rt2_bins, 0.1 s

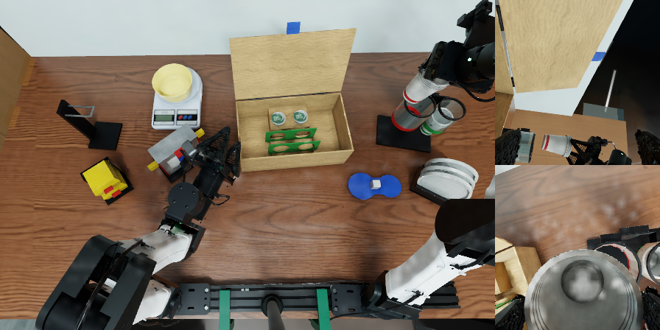R 456 -350 290, 50 -1 -87, -24 -96 -13, 66. L 347 87 206, 89 -45 8, 4 24 97, 71. Camera 64 34 799, 35 3 -94, 1 -100 -3

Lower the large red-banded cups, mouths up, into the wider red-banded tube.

0 128 128 123 129 129 128 83 128 128 128 128 128 128 52
